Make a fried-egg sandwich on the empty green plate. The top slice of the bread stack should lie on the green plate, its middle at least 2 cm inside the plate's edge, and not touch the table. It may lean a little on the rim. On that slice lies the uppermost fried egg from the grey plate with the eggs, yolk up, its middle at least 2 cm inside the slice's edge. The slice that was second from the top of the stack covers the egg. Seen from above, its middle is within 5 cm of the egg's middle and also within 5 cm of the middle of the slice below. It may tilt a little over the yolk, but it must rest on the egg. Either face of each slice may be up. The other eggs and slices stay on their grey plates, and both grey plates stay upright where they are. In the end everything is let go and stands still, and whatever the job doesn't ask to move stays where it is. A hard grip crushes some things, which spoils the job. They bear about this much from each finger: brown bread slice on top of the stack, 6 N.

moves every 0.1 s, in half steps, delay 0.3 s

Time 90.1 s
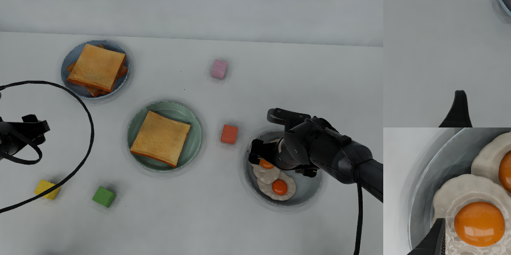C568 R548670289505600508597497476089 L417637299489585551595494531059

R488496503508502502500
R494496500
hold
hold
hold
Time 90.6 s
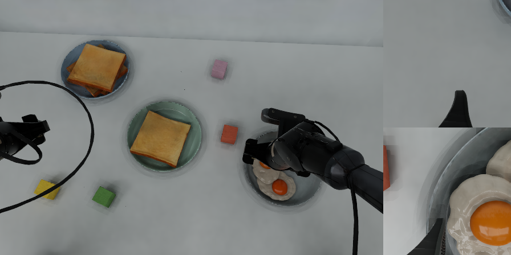C568 R546669290506599513597497475089 L417637299489585551595494531059

hold
hold
hold
hold
hold
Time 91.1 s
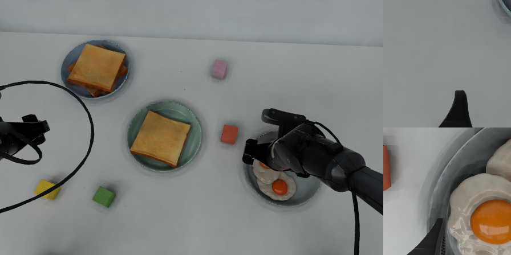C568 R546669290506599514597498475089 L417637299489585551595494531059

hold
R498500498494488496491
R496500496488476493491
R494500494481464489495
R493502490477460487500
R493504488475458488500
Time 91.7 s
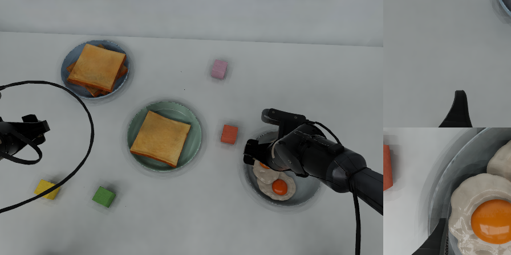C568 R545668290505599514597498477083 L417637299489585551595494531059

R493506486475458488500
R495512488481470489500
R498516492486482493500
R500518494490490497500
R500512496494494498500
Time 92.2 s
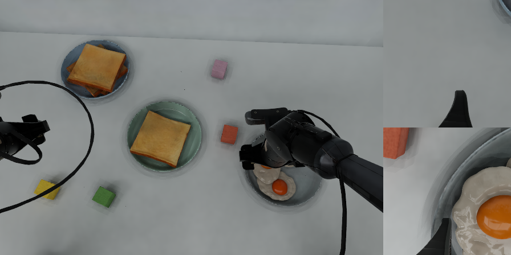C568 R544668289511599504599489509080 L417637299489585551595494531059

R500508498496496498500
R500506498
R500506498
R500506498
R500504498
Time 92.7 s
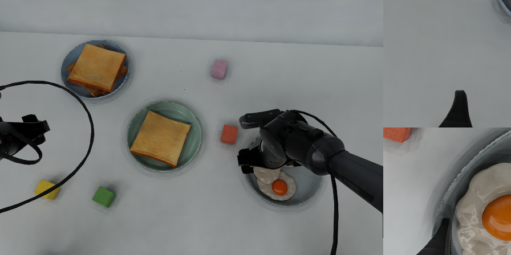C568 R544670289513599501598487513080 L417637299489585551595494531059

hold
hold
hold
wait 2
R498504500500500498500
R498506500500498496500
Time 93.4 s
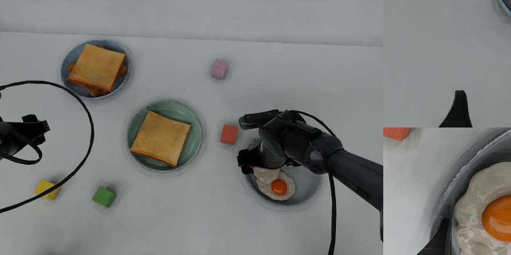C568 R545671289513599500598487513080 L417637299489585551595494531059

R500510500
R502510500
R502510502
R502510502
R502510500
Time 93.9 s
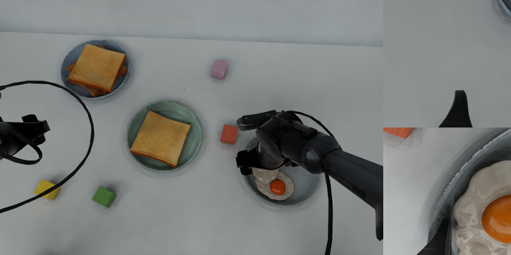C568 R544672288514599500598486515080 L417637299489585551595494531059

R500500500
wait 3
R500496502
R504488502
R510488507
R517488513
R523488517
R531490516
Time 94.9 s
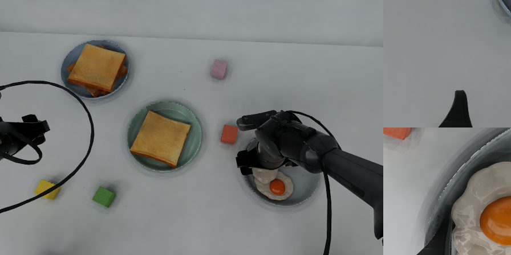C568 R544672289515599500598485515080 L417637299489585551595494531059

R535490510
R534490504
R534490500
R534492498
R526494496
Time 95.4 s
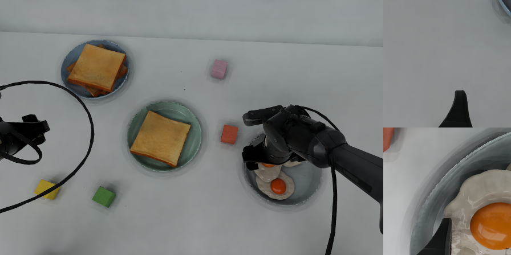C568 R549671291514599500598486515080 L417637299489585551595494531059

R516496495
R502494492
R493492488
R493492488
R491494489
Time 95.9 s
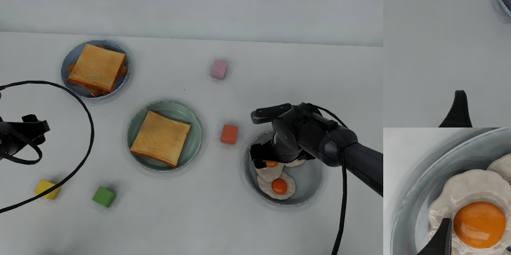C568 R552670292514599500598486515080 L417637299489585551595494531059

R491496489
R489498487
R489498487
R489498487
R493498488
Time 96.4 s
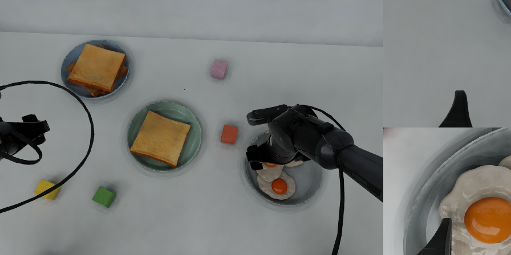C568 R549669291514599501598486515080 L417637299489585551595494531059

R499498490
R504498492
R506498494
R506498494
R506498494
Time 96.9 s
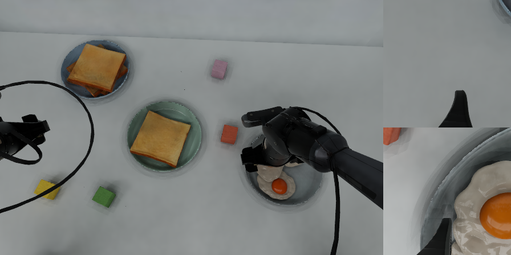C568 R547669290514599501598486515080 L417637299489585551595494531059

R504498496
hold
hold
hold
hold
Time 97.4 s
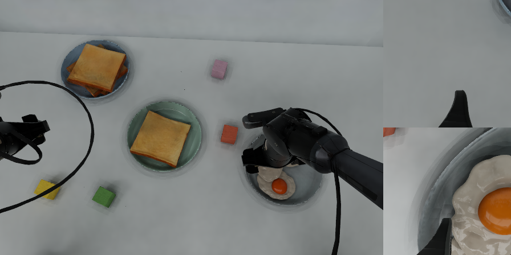C568 R547669289515599500598485515080 L417637299489585551595494531059

R496500506502500498500
R493500510
R493500514502500496500
R495506512
R497512510
R498516506
R498516508
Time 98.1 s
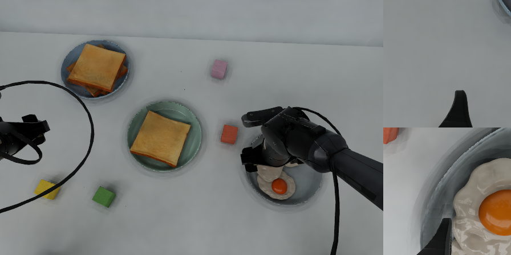C568 R547669290516599501598484514080 L417637299489585551595494531059

R498516508
R500516506
R500516506
R500516506
R498514506
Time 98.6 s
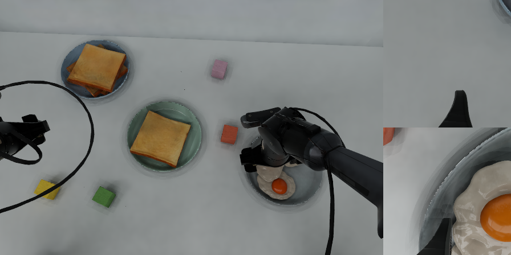C568 R547671290517599500598483514080 L417637299489585551595494531059

R498514504
R500514504
R500514504
R500514504
R500516504
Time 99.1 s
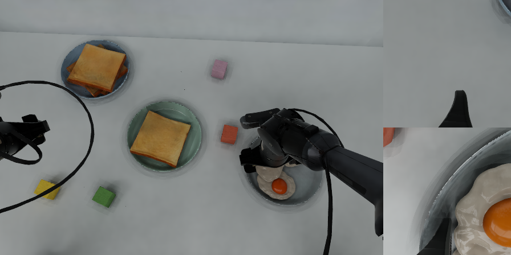C568 R547672290517599500598483514080 L417637299489585551595494531059

R500516504
R500514504
R500514504
R500514504
R500500500
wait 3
R502502502
R504500502
R510500501
R516500501
R520500501
R522500499
R520500499
R520500499
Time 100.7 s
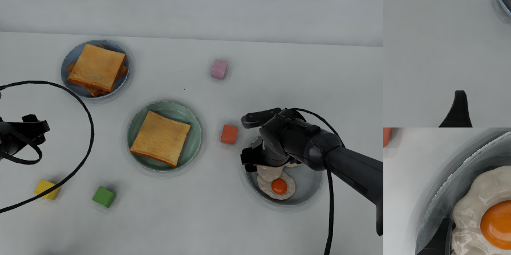C568 R548672290517599501598483514080 L417637299489585551595494531059

R514500499
R510498499
R504498500
R500500500
hold
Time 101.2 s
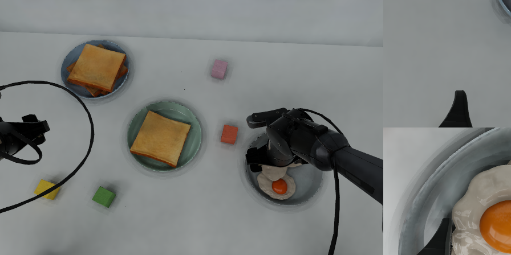C568 R550672290516599501598484514080 L417637299489585551595494531059

R500502502
R500504502
R500506500
R502506500
R502508500
R502508500
R502508500
R502508500
R502508498
R502508498
R502506498
R502506498
R502506498
R496502500498498492495
R492496502499498488495
R494496502499500490500
R494500502
R496502502
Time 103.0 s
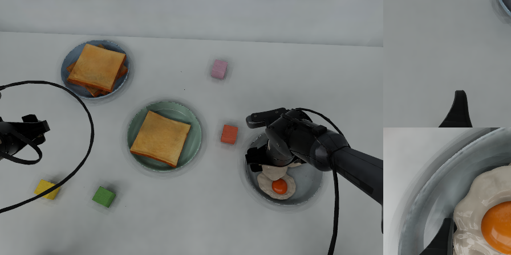C568 R550672291519598502597481516076 L417637299489585551595494531059

R496504502
R496504500
R496504500
R496504500498502500495
R496504500498502500495
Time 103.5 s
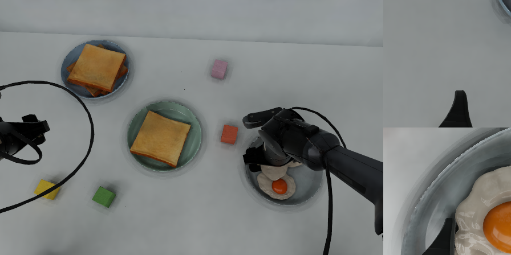C568 R550672291521598502596479516075 L417637299489585551595494531059

R498504500498502500495
R498504500498502500495
R498504500498502500495
R500502498498502500495
R500502498498502500495
R498504500498502500495
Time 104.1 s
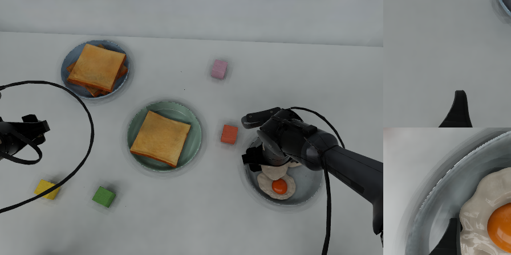C568 R549672291521598502596479516069 L417637299489585551595494531059

R498504500498502500507
hold
hold
hold
hold
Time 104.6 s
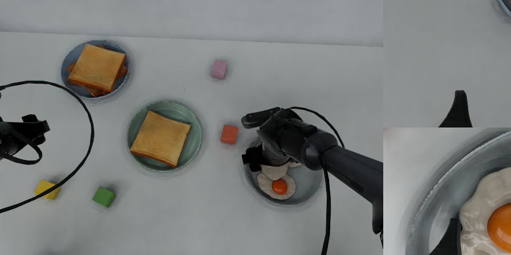C568 R549672291521598502596479516069 L417637299489585551595494531059

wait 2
R498498498498502504500
R498492498499502510500
R498486498497502514500
R498480500497502518500
R498478498497502516500
R496476500499500516500
R496478502503500510500
R496482502502500508500
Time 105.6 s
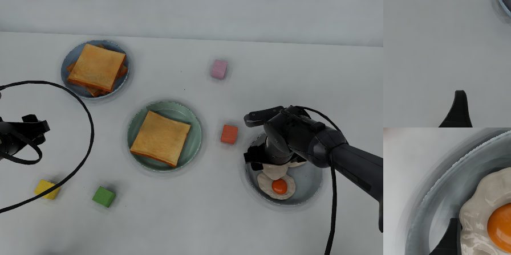C568 R549671291514599499598486516069 L417637299489585551595494531059

R496486502
R496486502
R496486502
R496486502
R498488502
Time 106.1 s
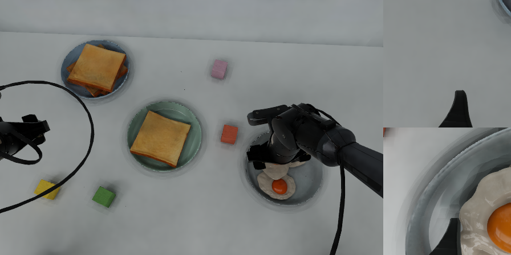C568 R549670291511599498598490516069 L417637299489585551595494531059

R498492502
hold
hold
hold
R500478500
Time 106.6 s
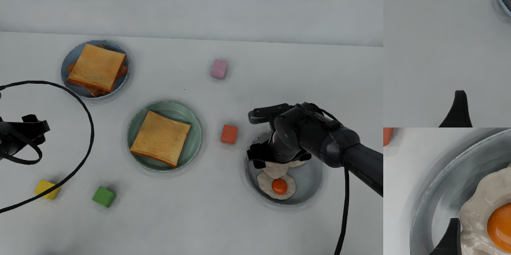C568 R549669291509600500598491516069 L417637299489585551595494531059

R500456500
R492446502
R484446507500496500500
R466464508500490502500
R452478509500486502500
R432490510500482504500
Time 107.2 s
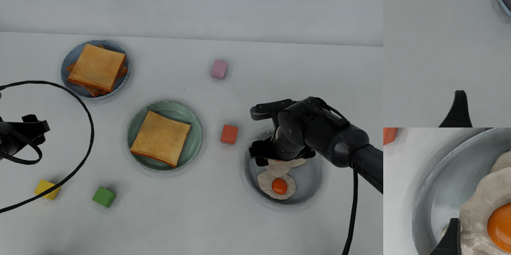C568 R548662291509600499598491515069 L417637299489585551595494531059

R421498515500480504500
R413504515500480504500
R411506516500480506500
R427506511500484504500
R427504513500486504500
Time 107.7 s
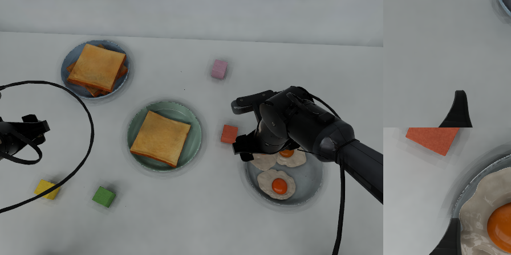C568 R538658294507600501597493525069 L417637299489585551595494531059

R423504513500484506500
R431504512500486504500
R427506511500486506500
R421506511500486506500
R429504510502488506500
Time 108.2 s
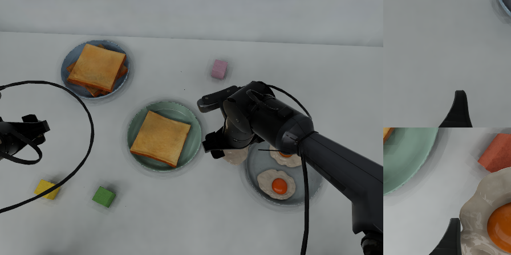C568 R521659297502600503593497537069 L417637299489585551595494531059

R425504511502488506500
R421504511502488508500
R431506510502488506500
R427506511502488508500
R421506511502488508500
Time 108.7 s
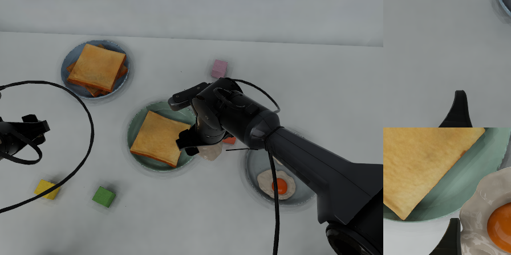C568 R506659300497600505590500544069 L417637299489585551595494531059

R432504508502490508500
R432504508502490508500
R432504508502490508500
R448504505502492506500
R454506503502494506500
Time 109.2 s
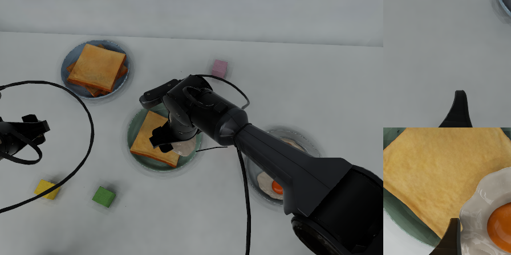C568 R492660303491599507586504550069 L417637299489585551595494531059

R456508505502494506500
R464508504502496504500
R472516502
R480522499502496502500
R482524499
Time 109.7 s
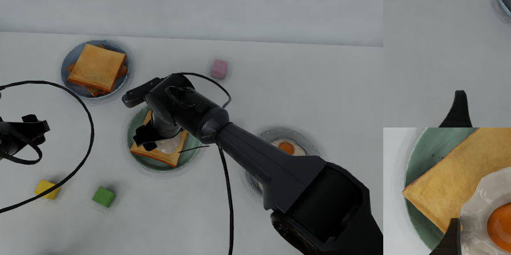C568 R484661305487599507584507554069 L417637299489585551595494531059

R484518501
R488520501
R490522499
R490524499
R492526498
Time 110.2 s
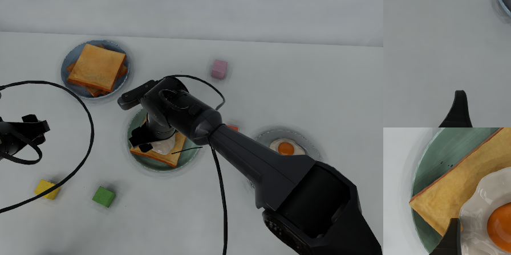C568 R482664305487599508584507554069 L417637299489585551595494531059

R492522498
R492516498
R492512498
R492510498
R492508498
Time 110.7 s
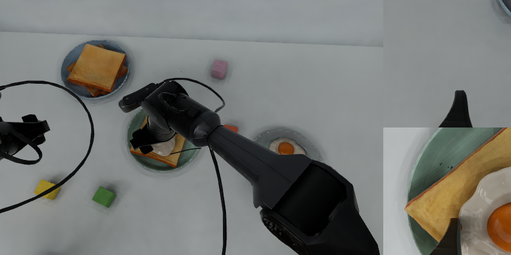C568 R482667305487599508583507555069 L417637299489585551595494531059

R494506498
R496504498
R498502498
hold
hold
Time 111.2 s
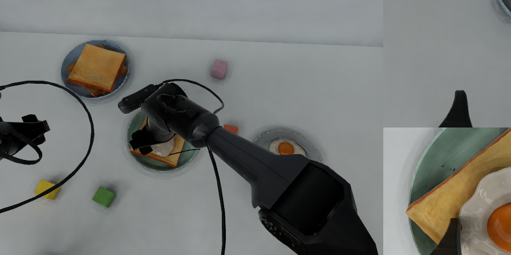C568 R481668305486599508583507555069 L417637299489585551595494531059

hold
hold
R500500500500500500518
R500500500500500500518
R500500500500500500510
hold
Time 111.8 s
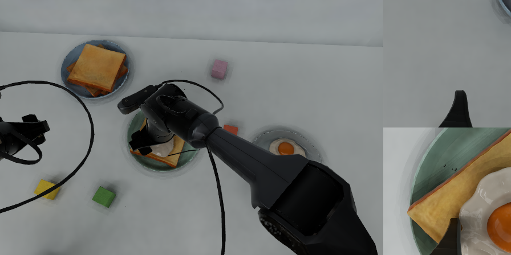C568 R481668304486599508583507555076 L417637299489585551595494531059

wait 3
R500482500
R502464498
R510438501500502500500 L513506509495512508500
R516414505 L525510518489522517500
R514424507 L523510519489520517500
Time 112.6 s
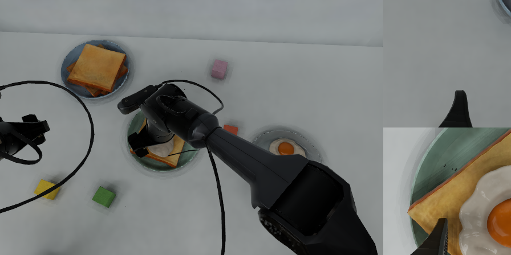C568 R481667304486599508583507555086 L417637299489585551595494531059

R537442514500510500500 L521510517489520517500
R563458522500516500500 L521512517487520517500
R582464527500520500500 L523512519487520519500
R588466529500520500500 L523512519487522521500
R586466531502522502500 L523512519487522523500
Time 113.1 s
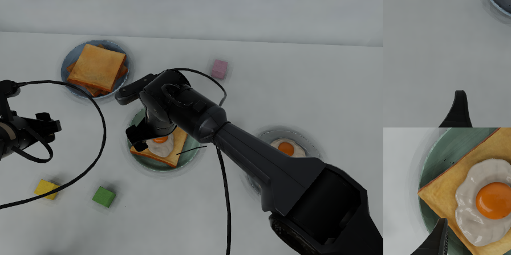C568 R485655305486599509584507553086 L422638303488587548598504518059

R582466531504522502500 L523514519487522523500
R582466531504522504500 L523514519489520525500
R582466531506522504500 L523512521491520525500
R582468531506522504500 L523512521491520525500
R582466531506522504500 L523512521491520525491
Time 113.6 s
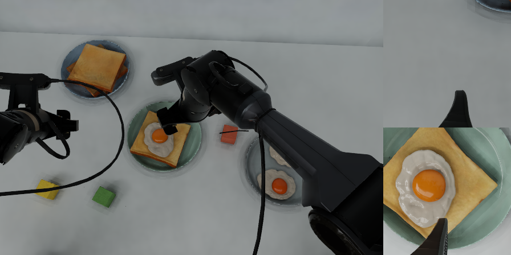C568 R501650310487599510590507543086 L427641306484588544599517502059

R582466531508524504500 L525512520491520525491
R582468529508522504500 L523512521493518524495
R582468531508524504500 L525512522494518526500
R584466531508524504500 L526512524496520528500
R576470527508522504500 L523510523496518526500
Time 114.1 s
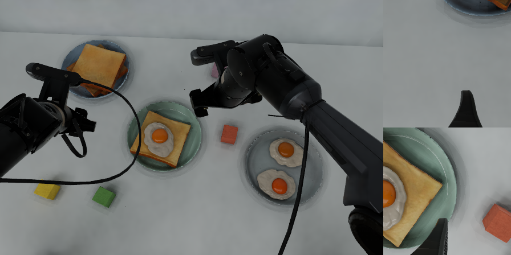C568 R518644316487598516596508528086 L434643311477587543593533483050

R549478517506514502500 L526512524498520530500
R523486509504508502500 L532514528498522534500
R508492504 L538516534498524538500
R506494502 L540514536500526540500
R504492502 L538514536503526542500
